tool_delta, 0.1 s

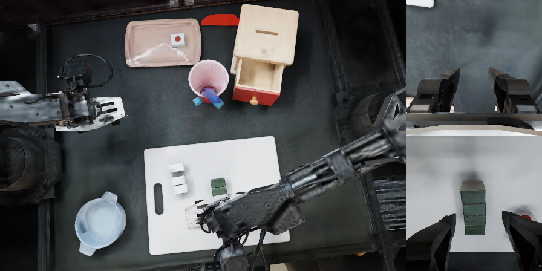R 32 631 -46, 0 100 0, -98 0 -18, 60. L -256 639 164, -2 99 17, -98 2 -22, 45. Camera 714, -1 98 19, 100 1 0

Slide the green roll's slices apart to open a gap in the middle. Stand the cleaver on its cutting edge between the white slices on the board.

R492494500500499500501 L481520510499494500499
